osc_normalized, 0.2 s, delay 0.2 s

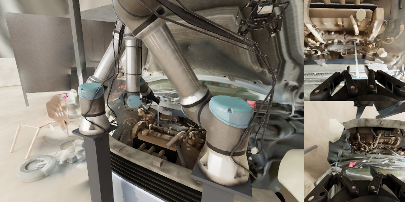R 372 -362 427, 48 -1 -88, 0 100 -1, 88. L 502 215 35, 77 0 -64, 0 100 0, 55. Camera -471 -297 346, 84 47 -26, 49 -87 0

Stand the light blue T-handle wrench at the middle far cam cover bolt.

[0.000, 0.000, 0.000, 0.000, 0.000, 0.000, -1.00, 0.002, -0.001, -0.001, 0.000, 0.000, 0.000, -0.25]
